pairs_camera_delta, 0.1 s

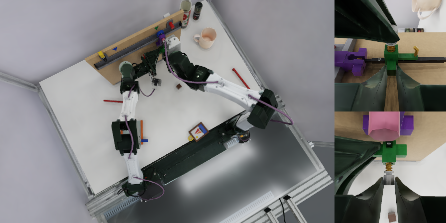R 5 -254 807, -43 -69 58, 87 -49 6, 18. L -43 -284 820, 88 -47 7, -1 13 99, 14. Camera 958, 1 -12 -99

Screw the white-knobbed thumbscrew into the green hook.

R: position x=-4 y=-4 z=+0 rotation rx=-0.5 ry=-0.4 rz=+1.0 grip=-18 | L: position x=+0 y=+0 z=-1 rotation rx=+0.5 ry=-0.1 rz=-0.3 grip=-14
